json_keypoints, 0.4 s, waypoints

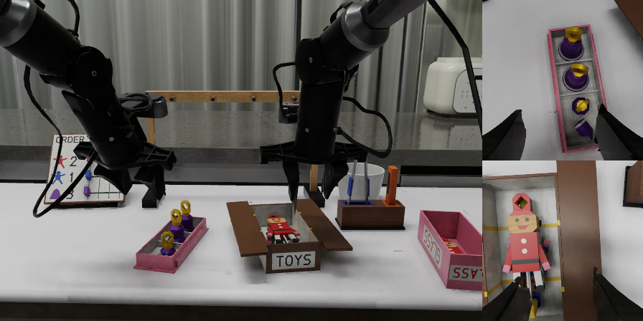R 395 -142 102, 33 5 -94, 13 -99 0, 46. L 360 109 115, 50 -18 -85, -34 -94 0, 50. Camera -271 -71 323, 97 5 -25, 5 -100 0
{"right": {"points": [355.5, -147.6, 215.1, 390.3, -109.3, 101.9, 398.9, -174.9, 101.7]}, "left": {"points": [299.8, 130.8, 217.1, 347.6, 76.2, 115.4, 371.6, 141.7, 115.4]}}

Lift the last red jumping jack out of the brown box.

{"right": {"points": [352.5, -120.8, 208.2, 390.6, -80.3, 96.7, 402.0, -146.1, 96.7]}, "left": {"points": [299.8, 130.8, 217.0, 347.7, 75.9, 115.4, 371.8, 141.9, 115.4]}}
